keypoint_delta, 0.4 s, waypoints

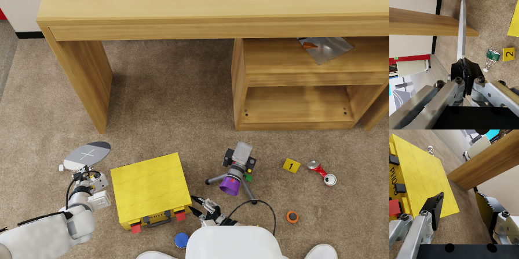R -28 1279 366, -77 23 60, 22 -79 58, 46. L -389 1118 445, -22 57 79, 21 82 -54, 4. Camera 1581, -1 88 47, 100 1 0

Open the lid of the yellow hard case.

R436564507534560472469559448 L569384494536562420537582428
